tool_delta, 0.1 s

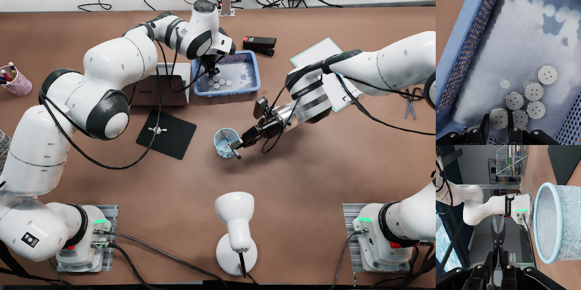R 43 872 294, -87 0 -49, 0 100 0, 17. L -54 988 664, 0 100 0, 52 0 -85, 27. Camera 1028, -2 95 32, 100 2 0

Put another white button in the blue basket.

R500500500500500500499 L499500499500500500478
